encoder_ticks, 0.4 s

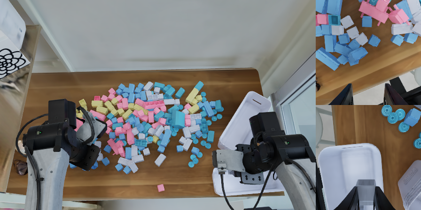R joints 0 65 52 -77 -15 -84, 158 -184 126, -1 26 -96, 100 -9 -3, 18. L joints 4 76 67 -77 3 34, 224 237 155, 7 -5 -100, -50 -87 1, 33. Camera 58 39 865, 40 -2 -92, -7 -100 -1
2051,2782,2637,1167,1875,1089,18,2093,2914,2812,1168,2081,2433,33

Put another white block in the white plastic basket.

1856,2761,2541,1194,1890,843,3,2093,2914,2812,1168,2081,2433,34
